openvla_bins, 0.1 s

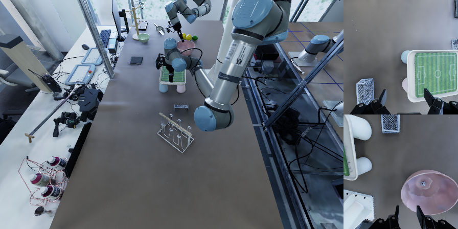R 104 -708 1505, 41 59 69, -10 -73 68, 42. L -1 -278 1183, 2 41 91, 5 -91 41, 88. Camera 1004, -1 -58 -81

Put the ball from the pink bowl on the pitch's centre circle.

131 130 143 131 122 135 123 128 128 128 128 128 128 255
